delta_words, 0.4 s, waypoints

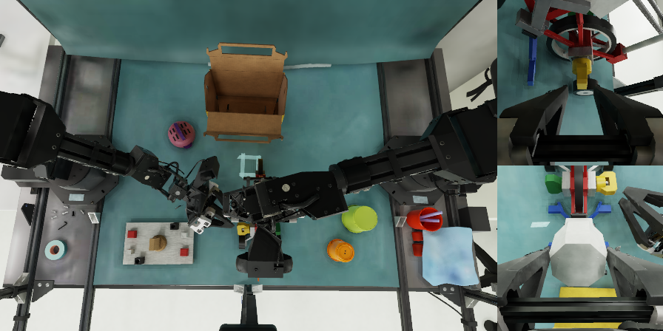R 30 585 36, 1 100 0, -100 1 1, 58. L -52 718 11, 77 43 -47, -2 -72 -69, 26. Camera 784, 0 98 21, 100 0 0

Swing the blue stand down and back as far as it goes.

R close 35 L right 1 down 1
